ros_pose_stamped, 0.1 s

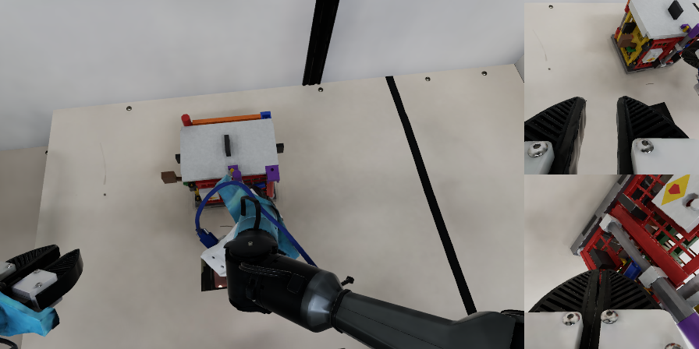R 344 -48 91, 63 -12 -77, 66 60 45, 0. L 253 231 199, 65 -44 -63, -36 -90 26, 23. Camera 119 -21 686, 41 -5 -91, -13 -99 0
right_pose: {position: {x: 0.3435, y: -0.0477, z: 0.0907}, orientation: {x: 0.435, y: 0.834, z: 0.098, w: 0.326}}
right_gripper: {position: 0.0000}
left_pose: {position: {x: 0.2526, y: 0.2308, z: 0.1987}, orientation: {x: 0.894, y: -0.114, z: 0.386, w: 0.195}}
left_gripper: {position: 0.0234}

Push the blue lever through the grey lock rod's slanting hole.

right_pose: {position: {x: 0.3426, y: -0.0467, z: 0.0929}, orientation: {x: 0.433, y: 0.834, z: 0.098, w: 0.328}}
right_gripper: {position: 0.0002}
left_pose: {position: {x: 0.2527, y: 0.2308, z: 0.1989}, orientation: {x: 0.894, y: -0.114, z: 0.387, w: 0.195}}
